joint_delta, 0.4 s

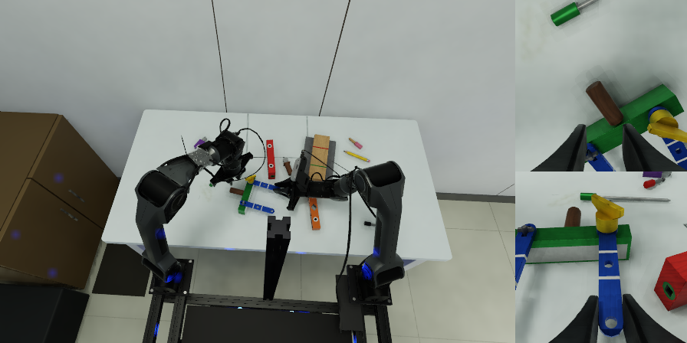R joints 20 119 -42 -63 -55 16, 305 -24 48, 23 86 -46, 97 -26 -1, 18. L joints -31 105 -76 3 64 -77, 303 132 110, 0 2 -100, 69 -73 -1, 26. Camera -179 21 1016, 49 3 -87, 4 -100 -1

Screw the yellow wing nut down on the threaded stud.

R500500500500500500482 L487501450497535687500
